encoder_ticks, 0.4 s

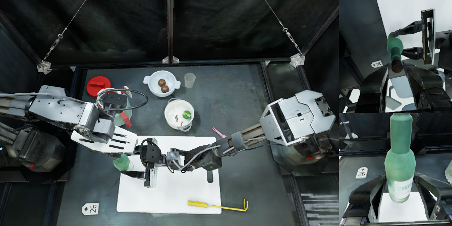R joints 9 32 13 22 -34 -16, -60 160 115, 4 98 -21, 100 -4 1, 47. L joints -11 -9 8 1 90 -88, -59 166 239, 1 1 -100, -23 -97 -1, 20. Camera -223 11 811, 44 0 -90, -3 -100 -1
2147,2408,2192,2301,1660,1861,47,1921,1949,2144,2056,3076,1042,20

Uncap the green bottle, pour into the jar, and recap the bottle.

2147,2408,2192,2301,1660,1861,1,1920,1949,2170,2057,3050,1043,0
